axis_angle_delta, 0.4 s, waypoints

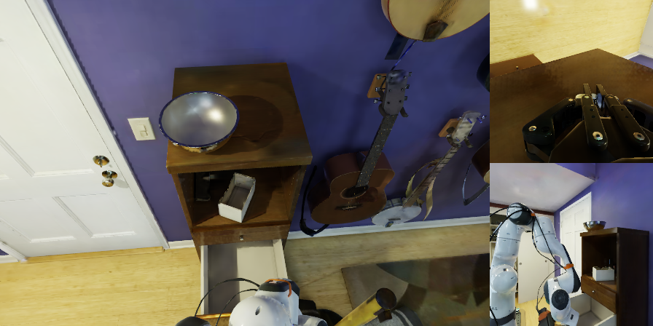R 299 -79 24, 24 57 -79, -5 82 57, 12. Camera 94 -65 1204, 61 -2 -79, -3 -100 0

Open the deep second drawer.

position: 0.0 -0.1 0.3; rotation: 0.39 0.02 -0.92 0.5; gripper: 3.5
